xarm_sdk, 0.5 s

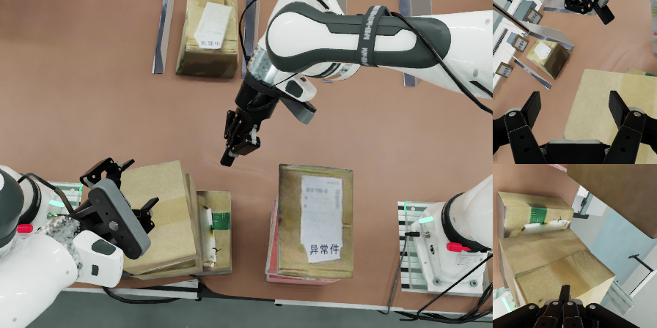R 54 27 321, -66 39 -64, -75 -34 57, 0. L -13 175 378, 71 -34 -62, -69 -49 -53, 79. Camera -231 -14 1160, 31 0 -95, 4 -100 1
right.set_servo_cartesian([53.7, 27.1, 320.6, 138.4, 31.0, -90.1])
right.set_gripper_position(0)
left.set_servo_cartesian([-13.0, 174.7, 377.8, -139.5, -35.6, -81.0])
left.set_gripper_position(754)

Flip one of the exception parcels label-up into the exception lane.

right.set_servo_cartesian([18.2, 48.7, 333.8, 127.8, 31.4, -93.5])
right.set_gripper_position(1)
left.set_servo_cartesian([-49.4, 243.5, 362.4, -140.3, -25.8, -88.3])
left.set_gripper_position(749)
